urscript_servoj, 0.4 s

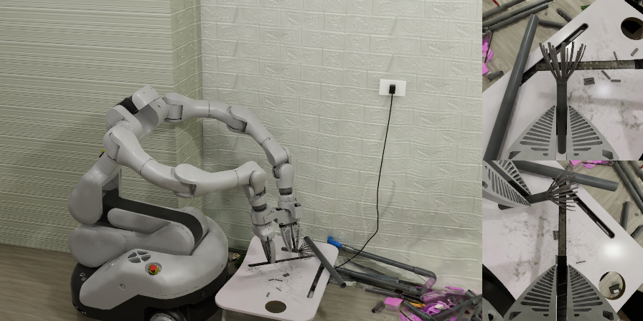R joints 20 -18 -77 -71 83 -78 -17, 564 -30 109, 17 10 -98, 72 -69 5, 16. L joints -32 34 107 -70 -81 51 -10, 612 140 71, 20 -21 -96, -69 -72 1, 16. Camera 1166 -2169 1462, -30 87 -38, 95 32 0
servoj([0.3494, -0.3225, -1.3476, -1.2307, 1.4521, -1.3600, -0.2908]) # right
rq_move(221) # right
servoj([-0.5541, 0.5874, 1.8592, -1.2136, -1.4201, 0.8832, -0.1691]) # left
rq_move(221) # left

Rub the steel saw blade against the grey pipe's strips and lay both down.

rq_move(233) # right
servoj([-0.5535, 0.5476, 1.8852, -1.0890, -1.3538, 0.8389, -0.2844]) # left
rq_move(255) # left
